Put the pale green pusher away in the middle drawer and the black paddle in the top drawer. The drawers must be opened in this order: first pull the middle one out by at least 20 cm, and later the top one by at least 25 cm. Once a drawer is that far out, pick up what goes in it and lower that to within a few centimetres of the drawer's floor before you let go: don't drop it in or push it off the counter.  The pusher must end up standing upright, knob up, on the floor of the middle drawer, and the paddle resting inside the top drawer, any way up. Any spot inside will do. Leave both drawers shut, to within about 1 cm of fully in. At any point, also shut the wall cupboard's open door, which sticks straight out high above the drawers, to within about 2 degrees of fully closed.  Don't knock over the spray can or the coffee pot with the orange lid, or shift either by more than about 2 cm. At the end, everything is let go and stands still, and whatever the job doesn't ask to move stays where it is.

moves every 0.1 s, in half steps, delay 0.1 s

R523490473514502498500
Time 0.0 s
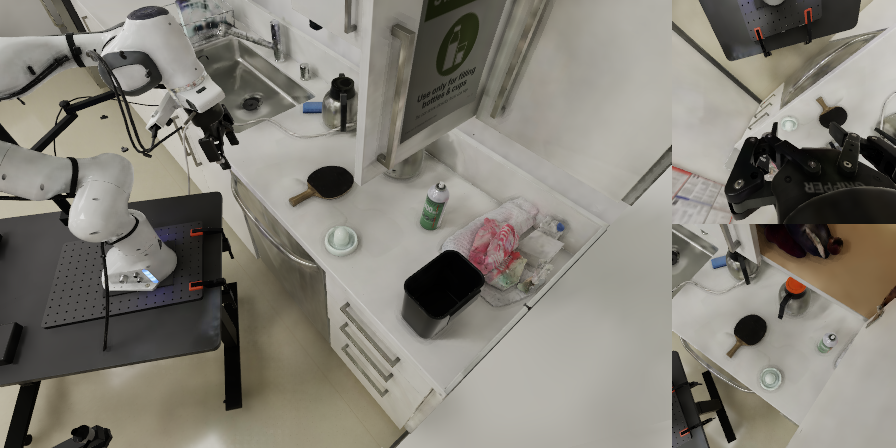C552 R432660425524597494505505600088e299610405

R547482445528504497500
R580468408548506493500
R605458385562506492500
R619450373570506490500
R627446367570506490500
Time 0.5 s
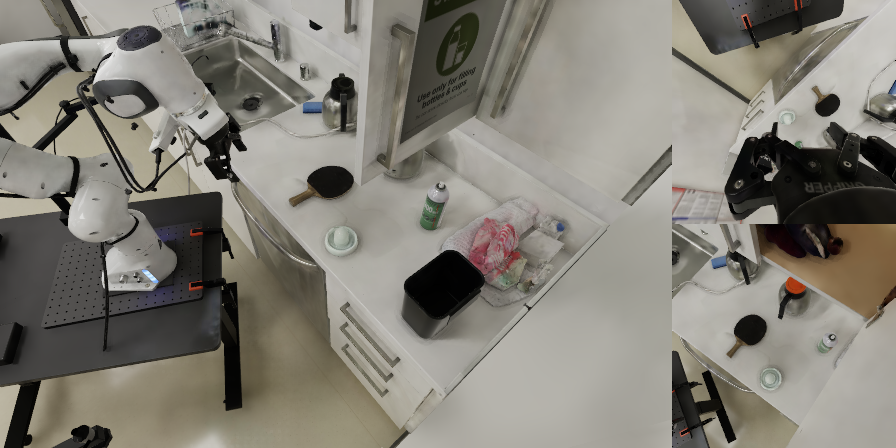C552 R441656412528595516508481598088e304607400

R633446369570508490500
R639444372568506490500
R641444374568506490500
R641444372566506492500
R637446377562504492500
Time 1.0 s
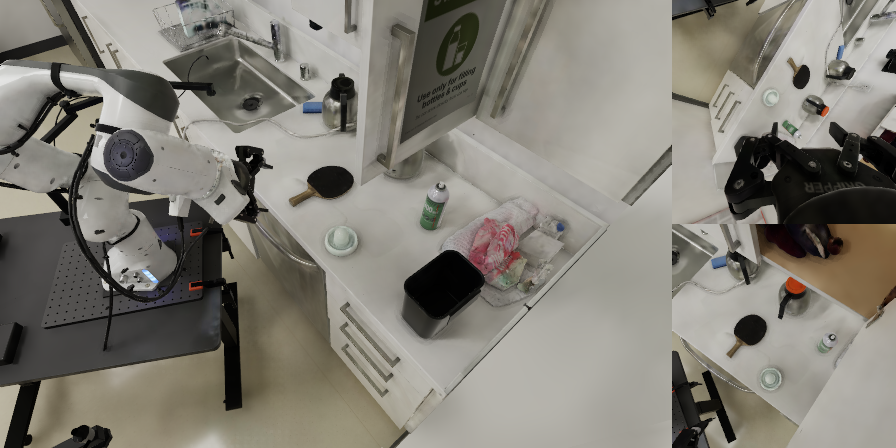C552 R462647387537574556511436576088e324599391

R635448383556504491500
R625454403542502493500
R616464419530502493500
R616470433524500495500
R622482439522500497500
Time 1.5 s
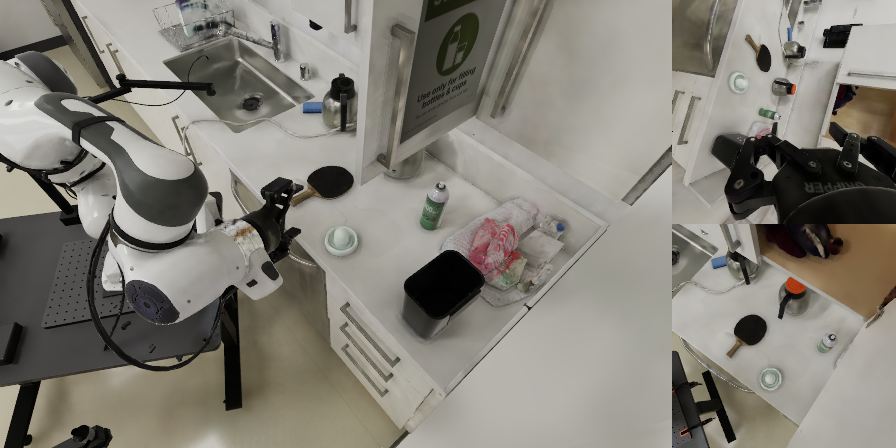C552 R481637369545540580508409541088e360595389

R642500432528502499500
R656514422538502499500
R646512424542502501500
R626502427540500501500
R579494452526496503500
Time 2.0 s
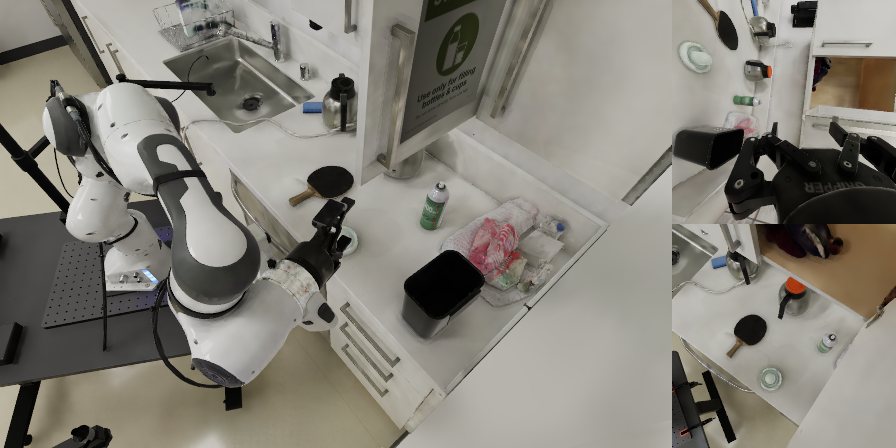C552 R506633358551515585504401516088e396607391

R541484475512494502500
R516476490504494502500
R506470498
R502472498
R500478498
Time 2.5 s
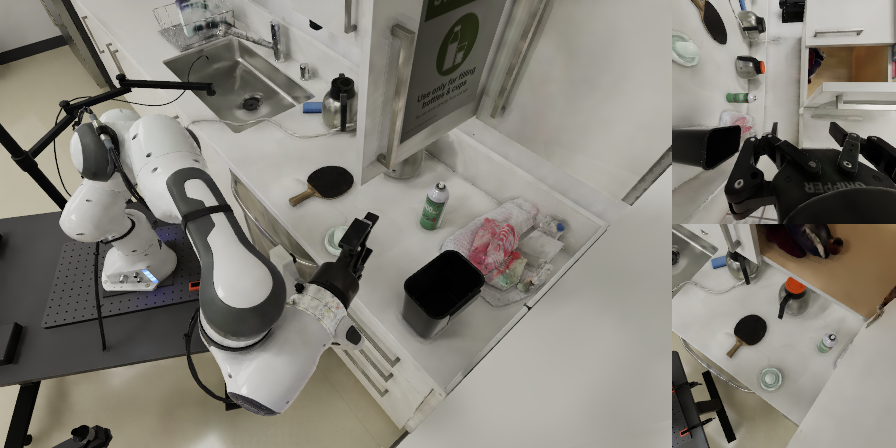C552 R513634354550510586505401509088e405616384

R500486496
R500494496
hold
hold
hold
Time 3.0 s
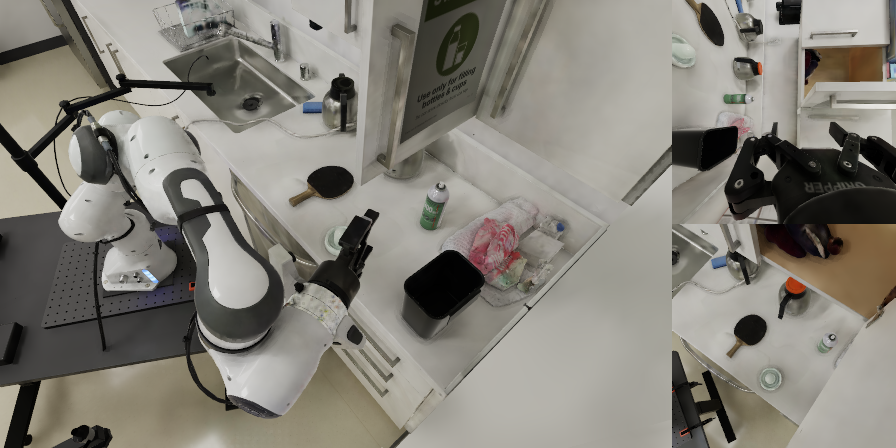C552 R513632353549509587504400508088e405617383

hold
hold
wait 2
R519498530
R541498559
R546498589
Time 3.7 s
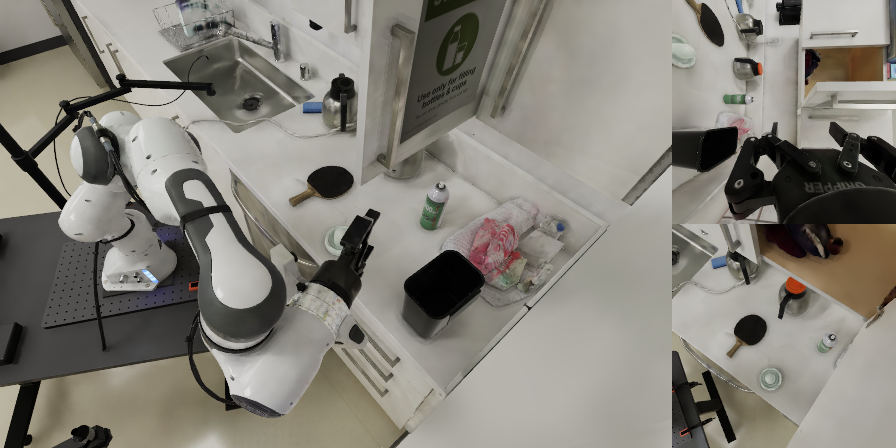C552 R514632354548509587504400507088e405617384

R543498609
R512494598
R476494581500508500500
R452498559500510500500
R441500547500510498500
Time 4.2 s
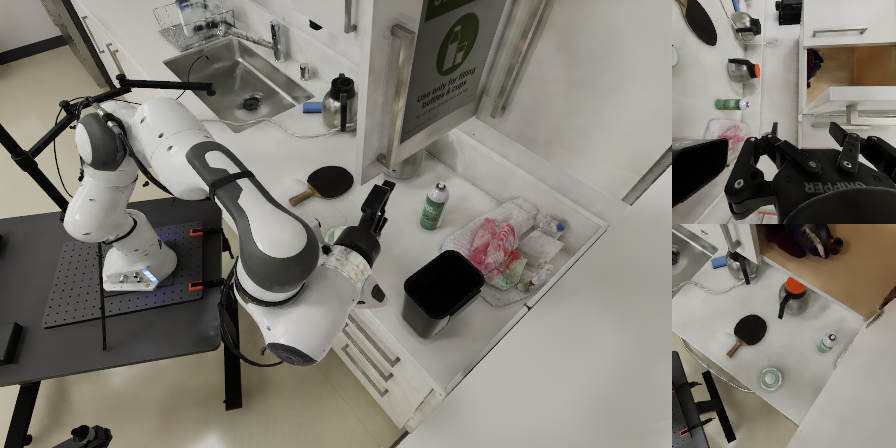C552 R521632371546509588505400508088e404613392

R439504546500510498500
R441508551500510498500
R432512576500512498500
R421512600498514498500
R411512628500516498500
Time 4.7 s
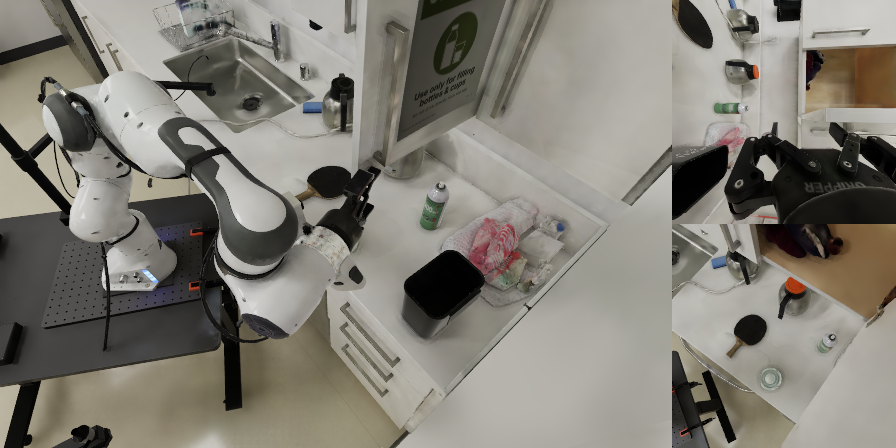C552 R515631379552510585506400508088e390603397

R402510646502516496500
R400512660504514496500
R400516668504510494500
R410520672500510494500
R420524670498510496500
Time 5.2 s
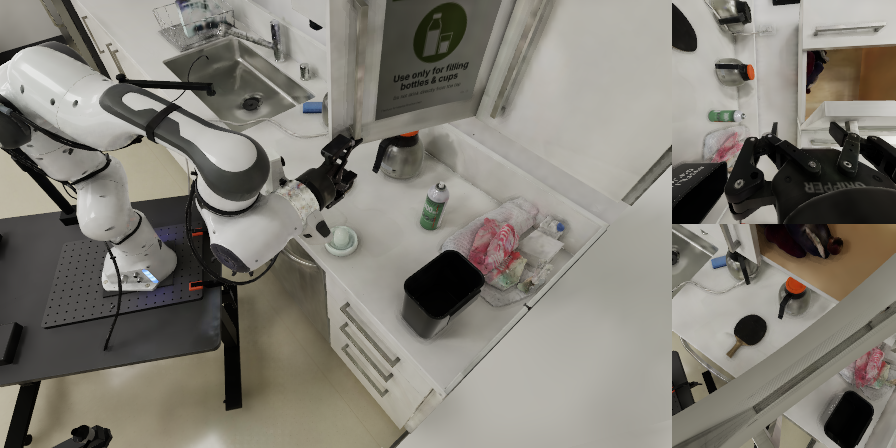C552 R508629401562509578507400506088e361593396

R438526666496510496500
R454526661496512496500
R472528655496512498500
R484532650494514498500
R500532644494514498500
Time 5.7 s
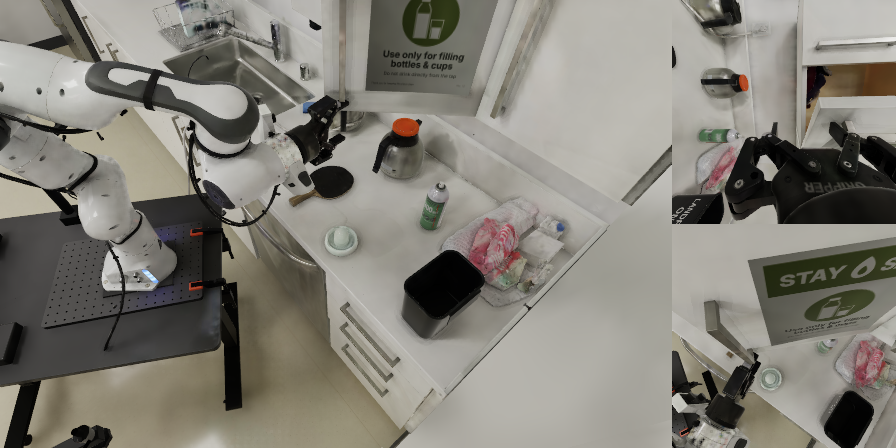C552 R503629431569507572507400503088e346593394

R512532640492514498500
R531532635490514500500
R549532629488514500500
R569530622488516502500
R583530618488516502500
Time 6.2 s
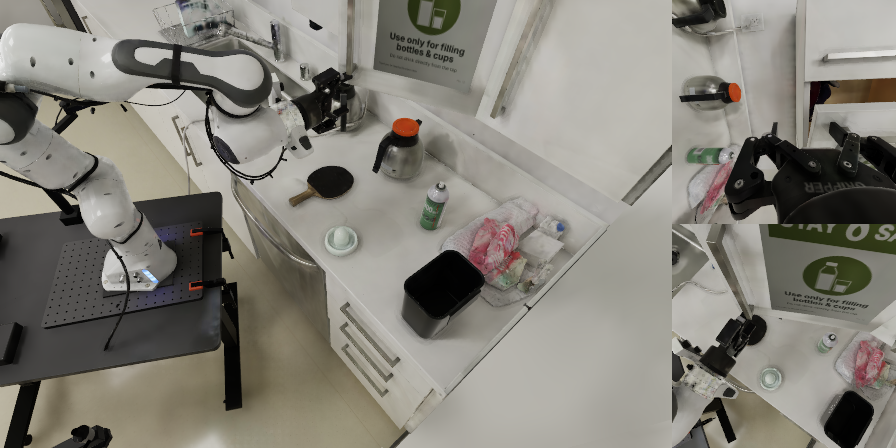C552 R507629457575505566506400500088e351592400

R587530604486516502500
R588530592486514502500
R572530568486512500500
R557526547486510500500
R541524529486508500500
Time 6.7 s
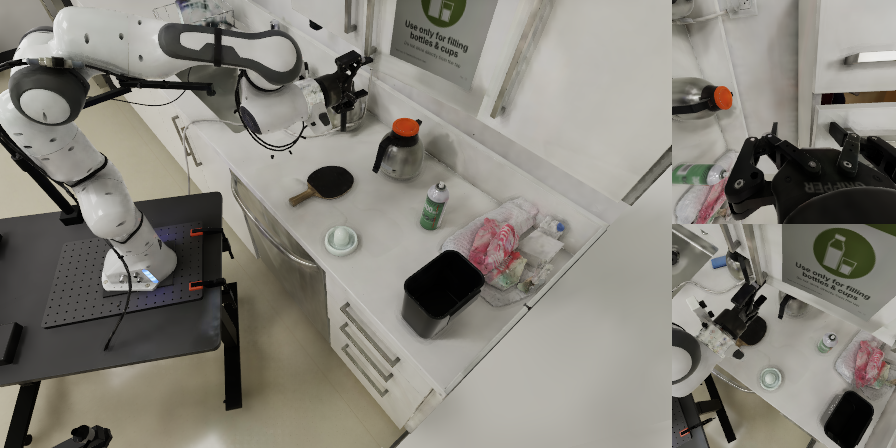C552 R521630475580505560507400500088e365593411

R527520521488506500500
R520518517488506500500
R516518516488504500500
R508520512486504502500
R502520510486502502500
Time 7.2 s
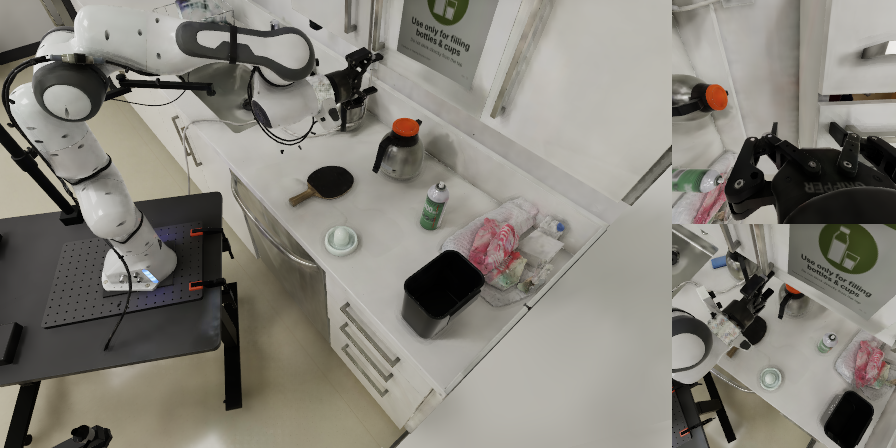C552 R527631478581505558507400500088e371594415

R498520506488502502500
R496520506488502500500
R496520506488502500500
R496520506488502500500
R496520506488502500500
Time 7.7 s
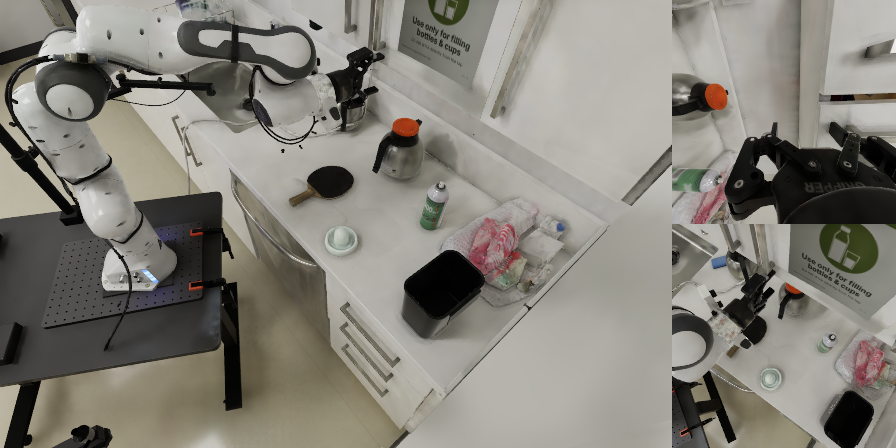C552 R527631478582506558507400500089e372595416

R496520506488502502500
R471530479488502502500
R445538453488502502500
R414556412488500502500
R387566377488500500500
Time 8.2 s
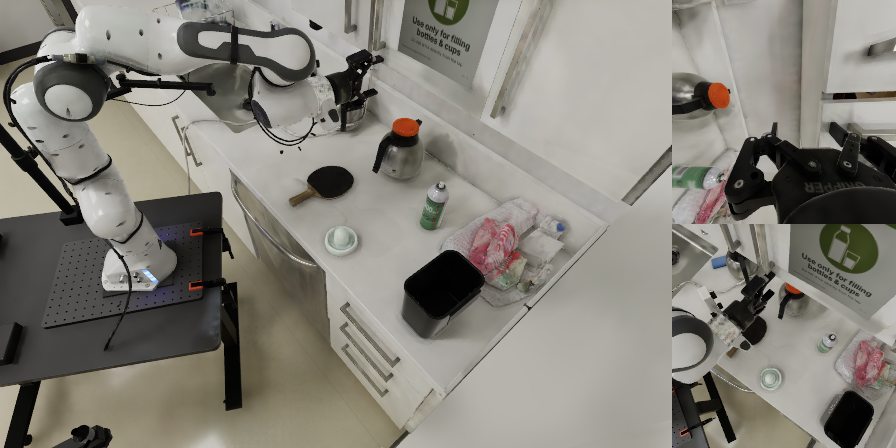C552 R526633476582507557508400501089e370594415

R384580353488496502500
R388594347486494502500
R398606349486492504500
R406616356488490508500
R413618362488488510500
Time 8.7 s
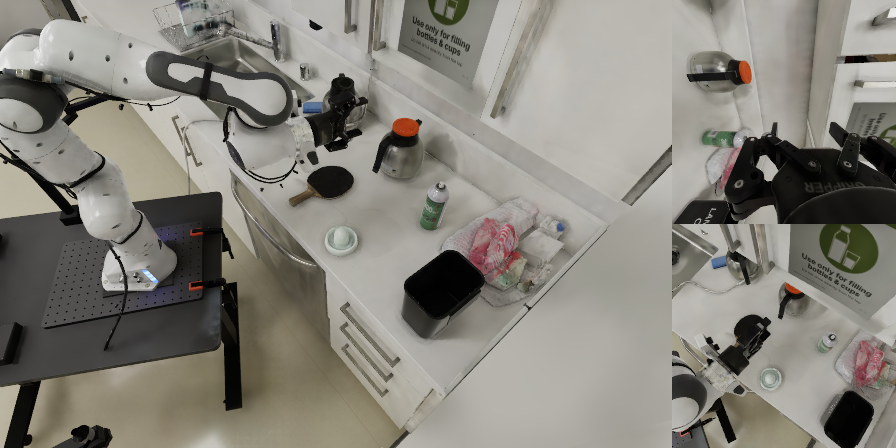C552 R515646447583511554510401505089e359592405

R419618366490488510500
R421616368490490510500
R425616370490490510500
R427614372492490512500
R431616372492490512500
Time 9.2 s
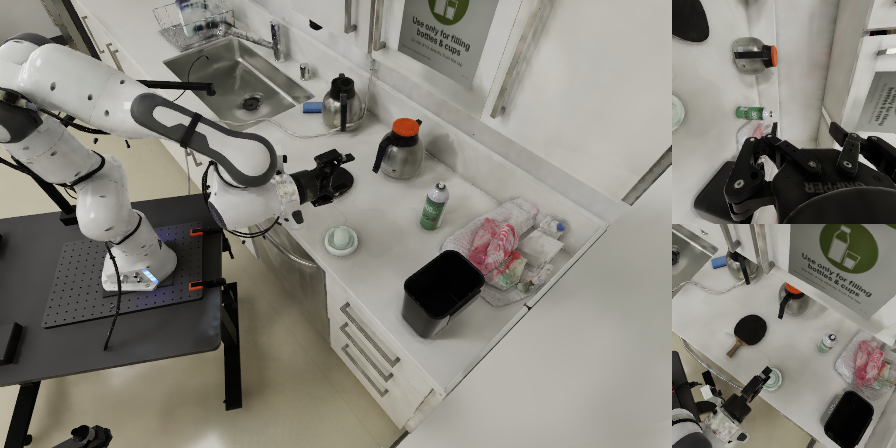C552 R506665417582518555515402510089e357592400

R437620372490490512500
R441626372490490512500
R445628373490490514500
R447630373488490514500
R455636375486490514500
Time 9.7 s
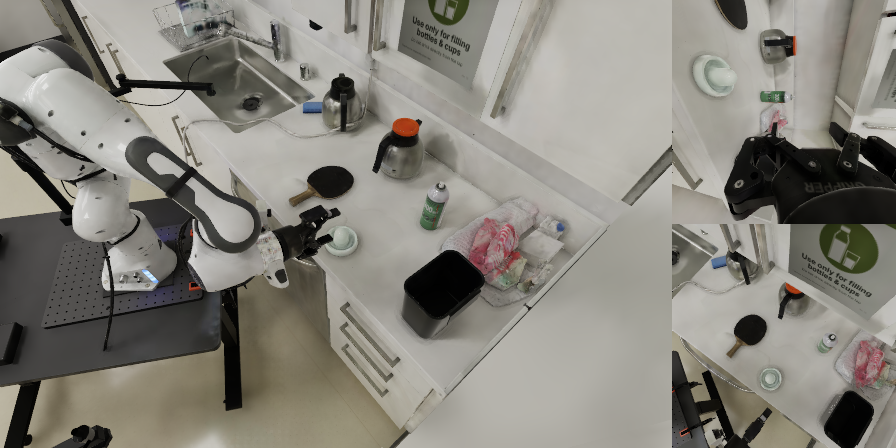C552 R497683389580523555520403512089e364593397

R463644379486488512500
R474666403484488514500
R486688424484486514500
R495704444484486516500
R503710450486488514500
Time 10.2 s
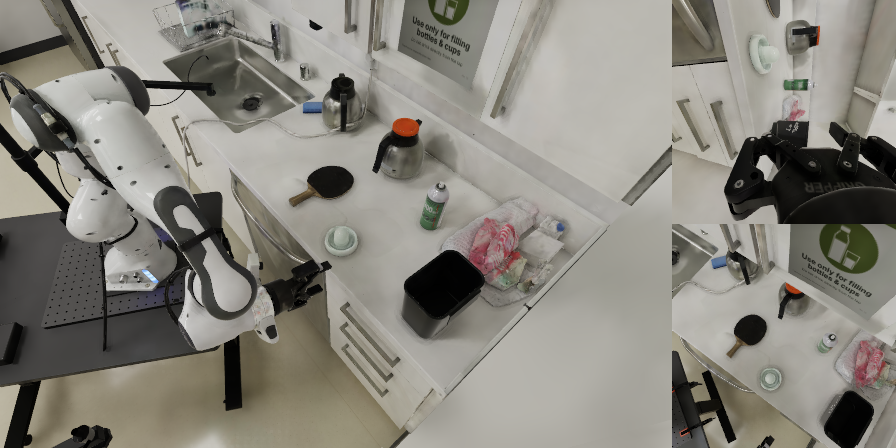C552 R492706367577530555526405516089e386601395

R509710454486490512500
R509708454488490510500
R509704456488490508500
R509698456490490508500
R511698468490492504500
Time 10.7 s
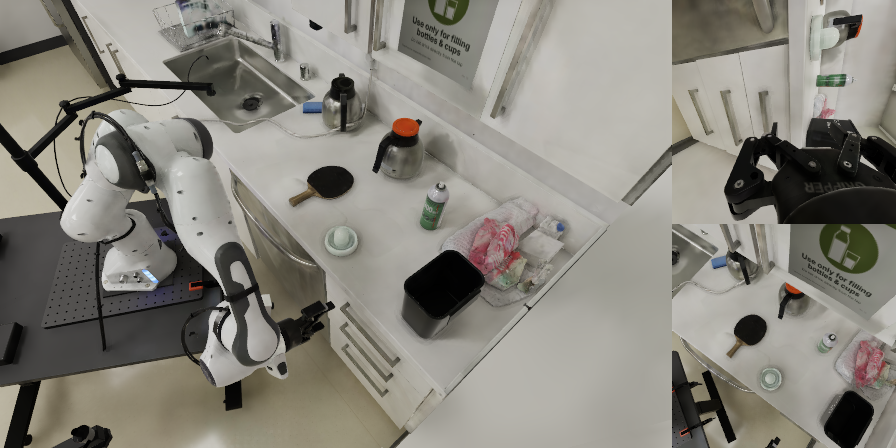C552 R493742357573539556533408522089e411623389

R514696482492492502500
R516696496494492500500
R518696502494492500500
R520696505494492498500
R522698505492494498500
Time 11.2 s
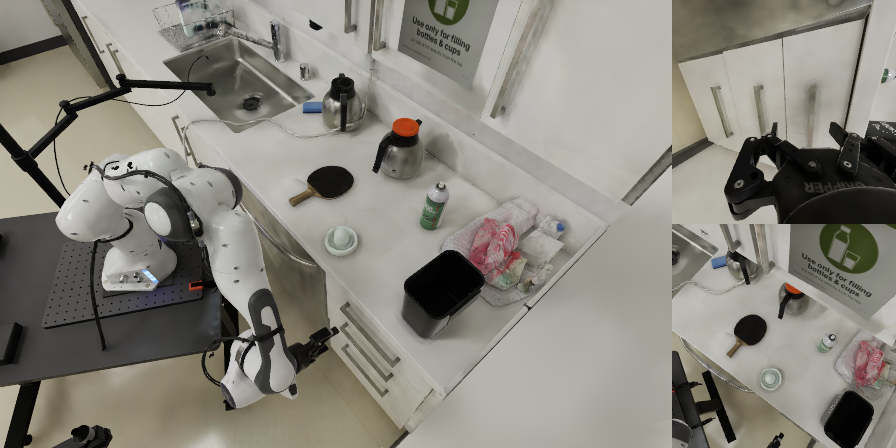C552 R496777355572541556534409523089e423649380

R538682515492494498500
R551668527492494500500
R559624536490494500500
R561590538490494500500
R555560533490496502500
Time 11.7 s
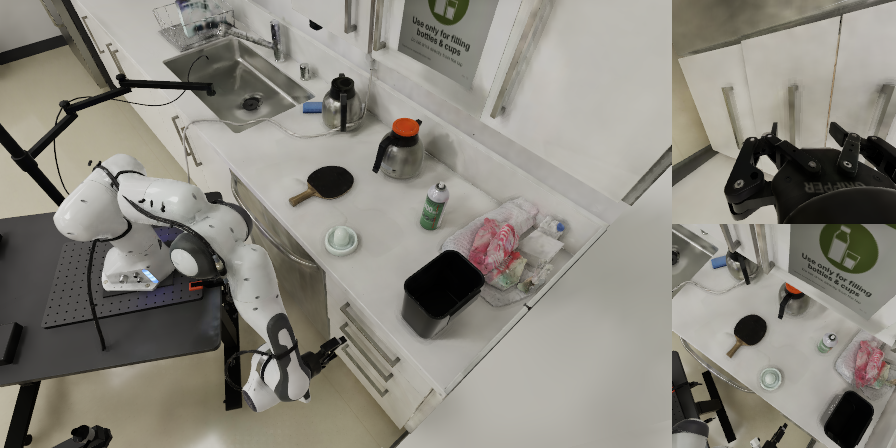C552 R503805360572539557533408522089e426675376

R549546529490496504500
R530534519492496504500
R514526512492496506500
R500522506492496506500
R494520502492498506500
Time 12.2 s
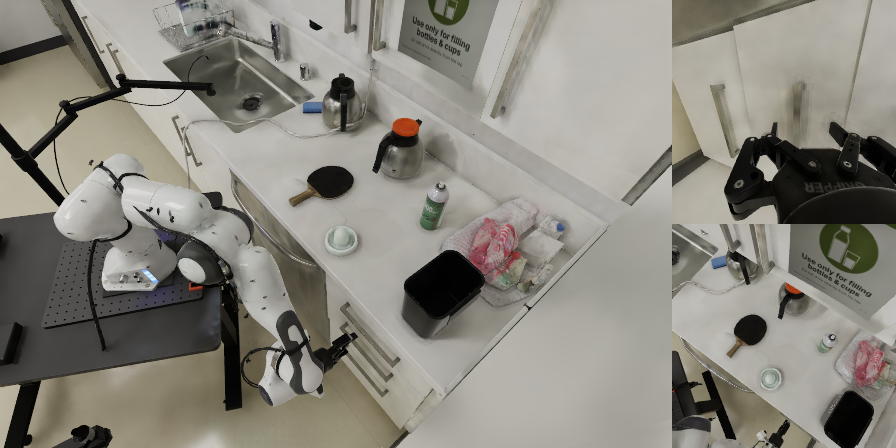C552 R512810365572538558531408522089e426682377

R492518502490498506500
R492518502490498506500
R492514504492496504500
R494510506494496502500
R494506504
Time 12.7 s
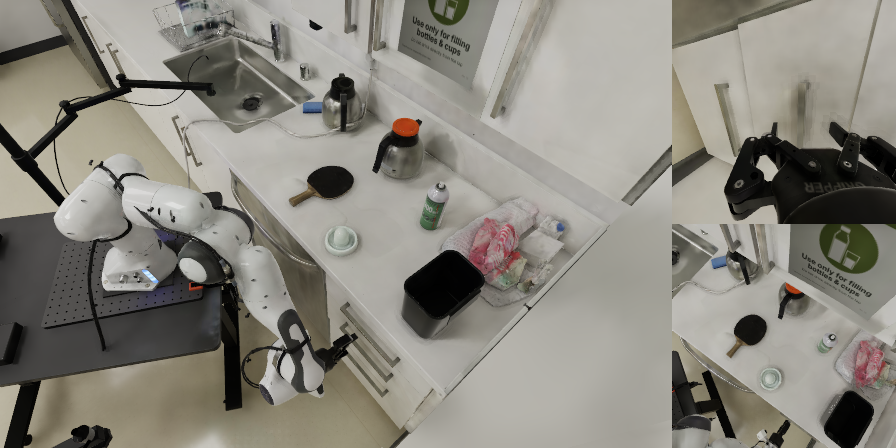C552 R512812365572541557533409524089e426683378

R492504502
R494500498
R494500498
R496498500
R496498502
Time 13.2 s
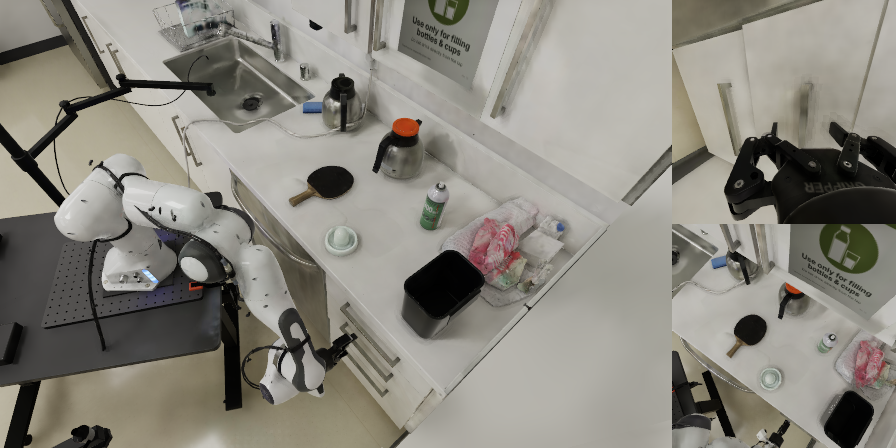C552 R511812365571542556533409527089e426683378

R496498504
R496498504
R498498504
R498498502
R498496502
R498496502
R498496502
R500496502
R500496502
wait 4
R510500504500500500460
R520504509500500500460
